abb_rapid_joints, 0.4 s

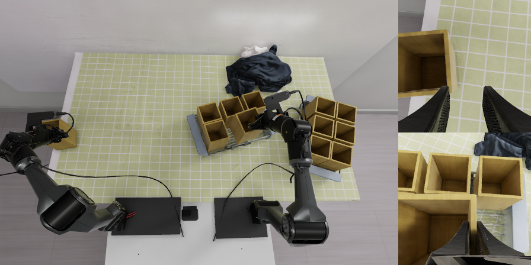R joints -2 72 -72 12 59 -24, 326 -268 256, 55 16 -82, 31 -95 2, 6. L joints 48 88 -73 -24 59 50, 306 500 195, 49 6 -87, 7 -100 -3, 29. Camera 3 0 982, 35 -5 -94, -4 -100 4
T_ROB_R: MoveAbsJ [-2.2,72.5,-71.8,12.3,59.5,-23.8], vmax, fine, tool0;
T_ROB_R: g_MoveTo 6.2;
T_ROB_L: MoveAbsJ [47.8,88.4,-72.8,-24.3,59.2,49.8], vmax, fine, tool0;
T_ROB_L: g_MoveTo 29.3;

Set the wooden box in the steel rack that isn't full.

T_ROB_R: MoveAbsJ [-0.4,74.7,-68.1,10.3,54.6,-19.6], vmax, fine, tool0;
T_ROB_R: g_MoveTo 0.0;
T_ROB_L: MoveAbsJ [48.8,92.2,-74.5,-25.3,57.2,48.5], vmax, fine, tool0;
T_ROB_L: g_MoveTo 30.0;
